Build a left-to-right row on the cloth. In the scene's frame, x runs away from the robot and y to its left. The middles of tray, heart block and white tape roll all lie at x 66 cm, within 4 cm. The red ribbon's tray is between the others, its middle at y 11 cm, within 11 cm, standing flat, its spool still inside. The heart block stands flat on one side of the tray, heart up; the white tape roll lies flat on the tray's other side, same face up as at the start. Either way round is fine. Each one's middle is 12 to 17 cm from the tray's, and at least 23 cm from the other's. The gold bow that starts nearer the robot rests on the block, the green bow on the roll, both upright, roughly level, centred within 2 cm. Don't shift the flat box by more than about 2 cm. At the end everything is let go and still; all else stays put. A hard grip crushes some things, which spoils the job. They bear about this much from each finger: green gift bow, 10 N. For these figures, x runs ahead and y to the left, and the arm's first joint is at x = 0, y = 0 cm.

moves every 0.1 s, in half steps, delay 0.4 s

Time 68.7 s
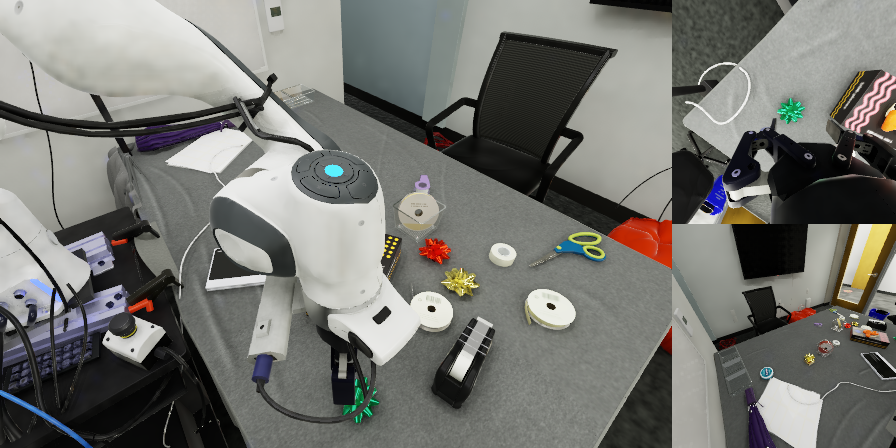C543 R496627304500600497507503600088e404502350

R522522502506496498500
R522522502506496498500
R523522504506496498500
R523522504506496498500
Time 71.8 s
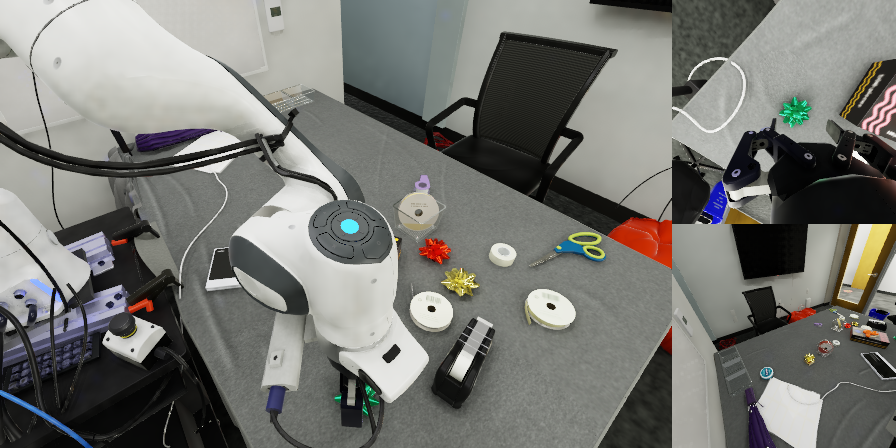C543 R498638303499600502514498599088e409510348

R518532491496506495500
R518528491496506495500
R518526491496504495500
R516526492496504495500
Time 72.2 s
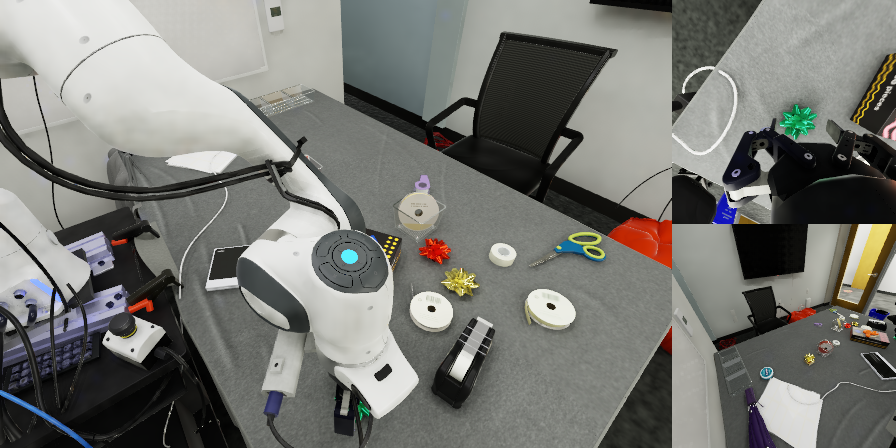C543 R497647303498600502520499598088e411514348

R516528492495504498500
R515528490495504498500
R515526490494504496500
R516524492496504495500
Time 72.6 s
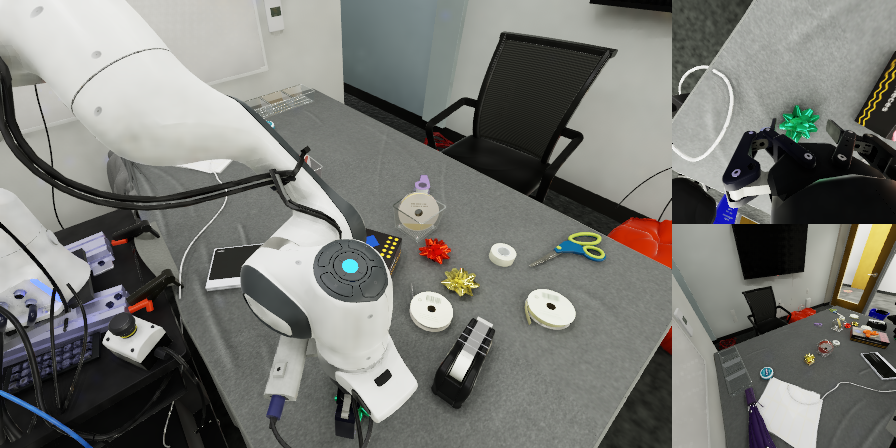C543 R498649302498600502520498598088e412516347

R514520492496504495500
R514516492496504495500
R514512491496504495500
R514512491497504497500
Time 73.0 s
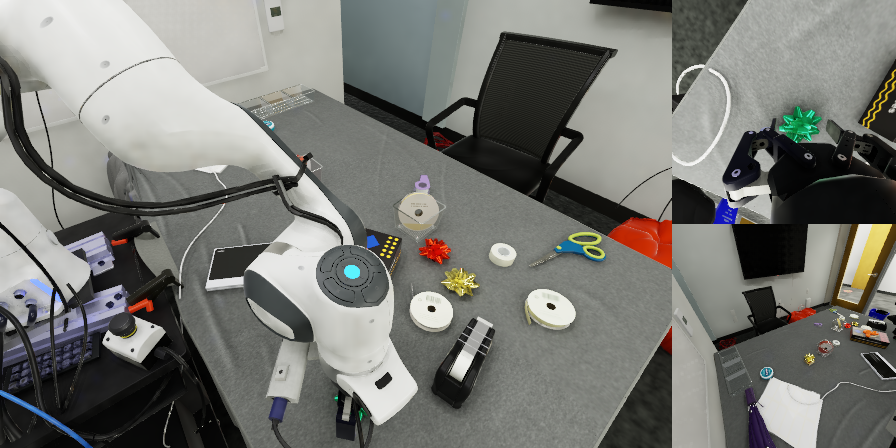C543 R498651302498600502520499598088e413518347

R514512492497504497500
R514512492497502497500
R512512493
R509508495
R505504496
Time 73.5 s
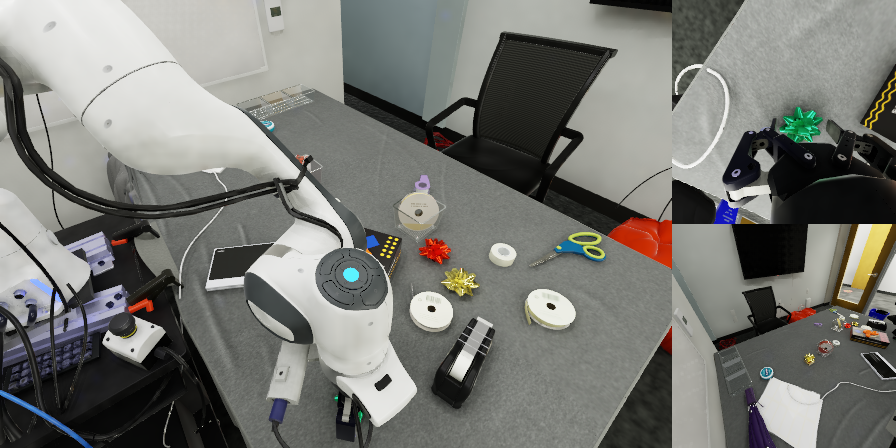C543 R498652302498600502521499598088e413518347

hold
hold
hold
hold
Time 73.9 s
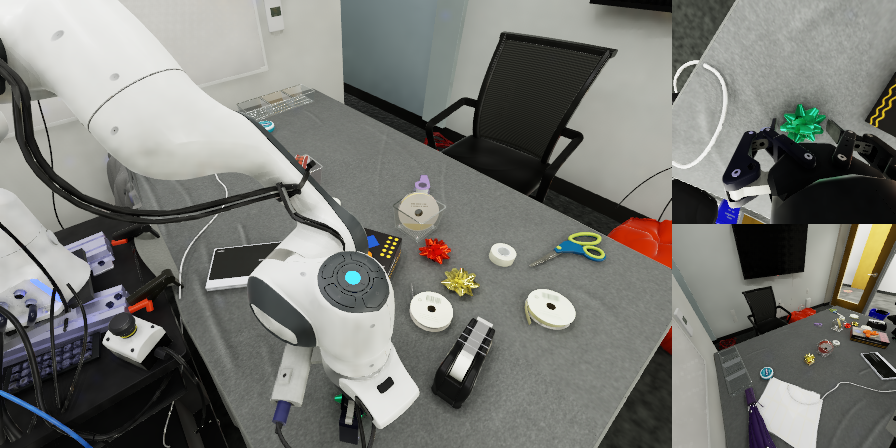C543 R499653301500600501521499598088e414520347

hold
R496498501
R496498501
R496498501
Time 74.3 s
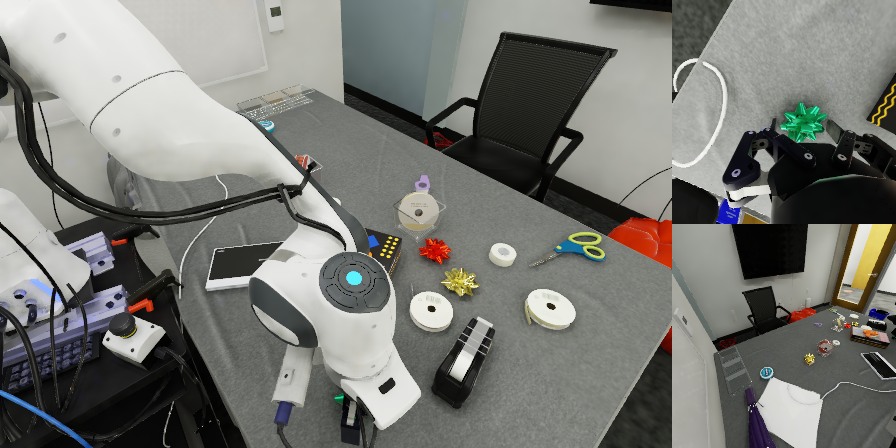C543 R500653301500600500522500598088e414520347

R496498501
R496498501
R496498501498500501474
R496498501498500501474
R496498501500500500477
R496498501500500500486
R496498501500500500495
R496496501
R496476501
